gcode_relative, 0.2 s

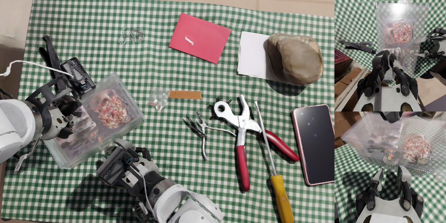R 276 111 30, 55 73 -40, 80 -60 0, 38. L 342 186 104, 28 -32 -90, -76 -65 0, 0. Camera 215 -13 941, 17 1 -99, 7 -100 0

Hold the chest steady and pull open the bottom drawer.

T1 G91 G1 X1.8 Y2.0 Z-0.7 A0.0 B0.0 C0.0 S39.0
T2 G91 G1 X0.3 Y0.1 Z0.6
